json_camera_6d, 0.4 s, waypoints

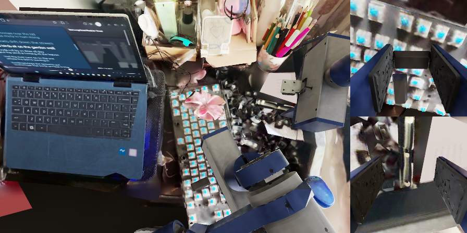R 263 -32 571, 2 18 98, 23 -96 17, 50. L 103 140 540, 6 29 96, 39 87 -29, 35. Camera 592, -3 -30 -95
{"right": {"position": [0.263, -0.032, 0.571], "rotation": [-0.973, -0.220, 0.064, 0.228, -0.959, 0.167], "gripper": 0.050}, "left": {"position": [0.103, 0.140, 0.540], "rotation": [0.918, -0.392, 0.063, 0.393, 0.873, -0.287], "gripper": 0.035}}

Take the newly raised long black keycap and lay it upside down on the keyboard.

{"right": {"position": [0.265, -0.031, 0.575], "rotation": [-0.971, -0.221, 0.093, 0.234, -0.958, 0.169], "gripper": 0.050}, "left": {"position": [0.103, 0.140, 0.545], "rotation": [0.918, -0.393, 0.061, 0.394, 0.876, -0.277], "gripper": 0.022}}
